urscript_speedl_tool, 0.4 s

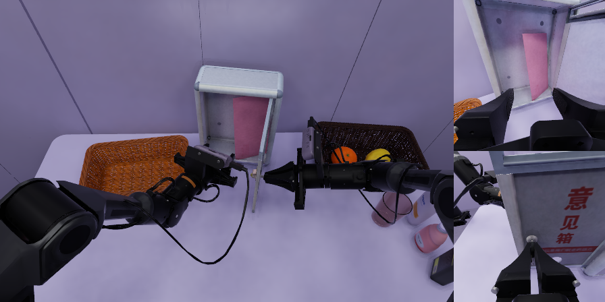R 108 559 375, -92 34 18, 21 5 98, 4. L -17 567 453, 44 24 87, 89 0 -45, 68. Camera 709, 1 78 63, 100 -1 0

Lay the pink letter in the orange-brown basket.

speedl(in_tool([0.000, 0.000, 0.000, 0.00, 0.00, 0.00]), a=5) # right
rq_move(254) # right
speedl(in_tool([-0.001, -0.001, 0.120, -0.13, 0.09, -0.37]), a=5) # left
rq_move(111) # left
